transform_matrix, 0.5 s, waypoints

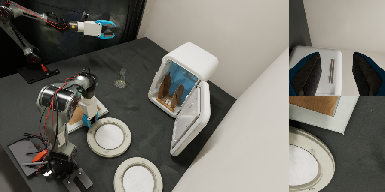R 177 -195 31, 9 -14 -99, 86 52 1, 23. L 460 253 322, 97 -23 2, 1 12 99, 49. Camera -44 -707 863, 52 50 -69, 83 -50 27
right matrix: -0.510 0.856 0.088 0.177 0.845 0.518 -0.136 -0.195 -0.162 0.005 -0.987 0.031; gripper: 0.023
left matrix: 0.231 0.009 0.973 0.460 0.965 0.123 -0.230 0.253 -0.122 0.992 0.020 0.322; gripper: 0.049

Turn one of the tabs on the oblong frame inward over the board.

right matrix: -0.503 0.851 0.153 0.194 0.851 0.518 -0.083 -0.180 -0.150 0.088 -0.985 0.038
left matrix: 0.231 0.009 0.973 0.460 0.965 0.124 -0.231 0.253 -0.123 0.992 0.020 0.322; gripper: 0.050
